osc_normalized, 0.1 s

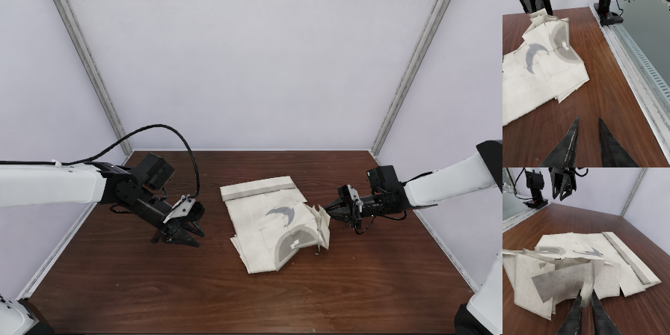R 320 -209 74, 9 94 -34, 98 -2 19, 11. L 207 135 117, -18 -74 -65, -97 23 1, 26. Camera -79 6 575, 77 0 -63, 0 -100 0

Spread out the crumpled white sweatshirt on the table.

[0.001, 0.003, 0.003, 0.000, -0.005, 0.000, 1.00, 0.000, 0.000, 0.000, 0.000, 0.000, 0.000, 0.44]
